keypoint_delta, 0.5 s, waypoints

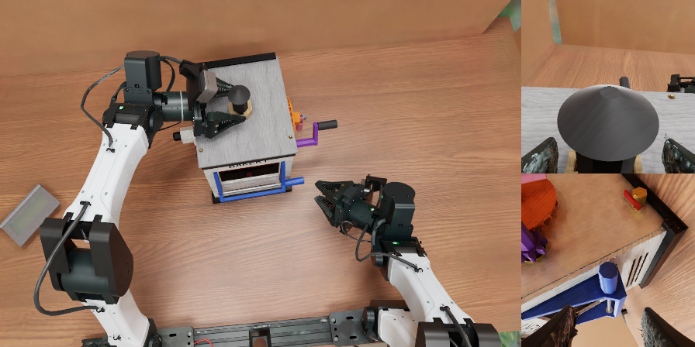R 126 819 247, -74 38 56, 7 86 -50, 36. L -53 665 382, 97 20 14, 15 -5 -99, 64. Camera 947, -1 94 34, 100 1 0

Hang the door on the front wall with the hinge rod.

R500500500500504498500496502 L433484480500506528489501513
